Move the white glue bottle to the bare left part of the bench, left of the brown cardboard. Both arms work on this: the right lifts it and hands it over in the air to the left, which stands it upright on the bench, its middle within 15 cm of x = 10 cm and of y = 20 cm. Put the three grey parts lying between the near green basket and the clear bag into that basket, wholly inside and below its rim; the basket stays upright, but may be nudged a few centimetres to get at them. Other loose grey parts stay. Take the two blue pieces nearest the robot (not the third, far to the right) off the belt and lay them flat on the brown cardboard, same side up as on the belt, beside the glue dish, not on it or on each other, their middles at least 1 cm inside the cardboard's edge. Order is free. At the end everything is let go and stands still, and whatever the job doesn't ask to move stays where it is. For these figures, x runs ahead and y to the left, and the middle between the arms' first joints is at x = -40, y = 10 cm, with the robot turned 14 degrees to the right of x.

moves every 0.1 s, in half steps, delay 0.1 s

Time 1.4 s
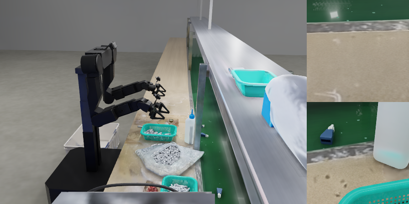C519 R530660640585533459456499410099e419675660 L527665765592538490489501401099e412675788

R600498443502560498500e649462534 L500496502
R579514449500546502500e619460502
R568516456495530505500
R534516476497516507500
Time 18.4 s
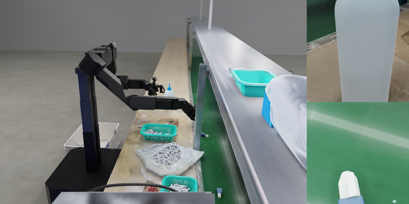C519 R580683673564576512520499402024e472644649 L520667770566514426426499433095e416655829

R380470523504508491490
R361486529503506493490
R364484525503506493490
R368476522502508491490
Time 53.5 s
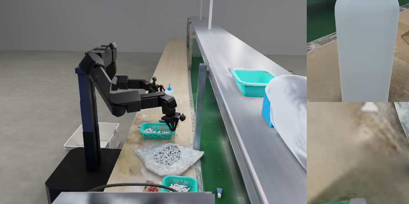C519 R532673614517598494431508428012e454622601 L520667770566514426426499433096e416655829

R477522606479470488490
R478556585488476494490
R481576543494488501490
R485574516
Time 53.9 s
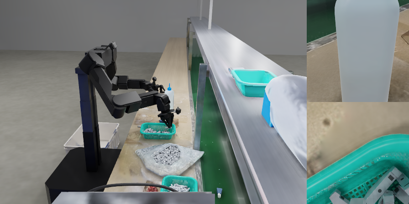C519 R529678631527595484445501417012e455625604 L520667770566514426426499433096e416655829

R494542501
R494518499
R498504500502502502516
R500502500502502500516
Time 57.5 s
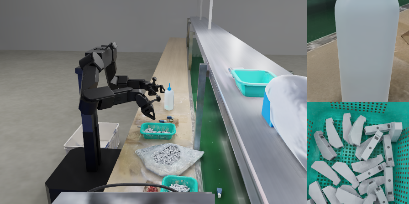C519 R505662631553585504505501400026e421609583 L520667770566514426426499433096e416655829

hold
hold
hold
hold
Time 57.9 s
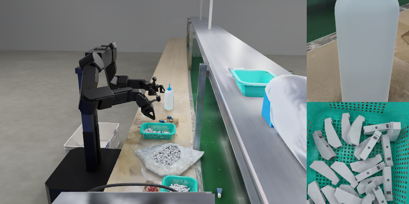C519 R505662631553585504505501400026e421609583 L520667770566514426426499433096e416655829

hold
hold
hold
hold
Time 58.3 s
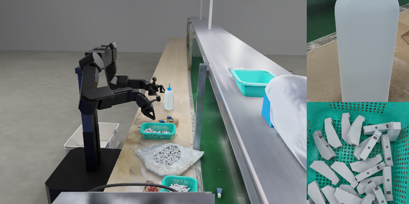C519 R505662631553585504505501400026e421609583 L520667770566514426426499433096e416655829

hold
hold
hold
hold
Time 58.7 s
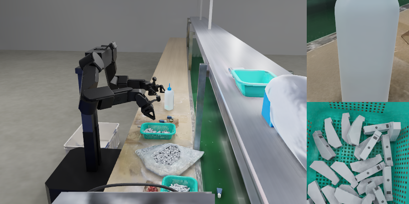C519 R505662631553585504505501400026e421609583 L520667770566514426426499433096e416655829

done
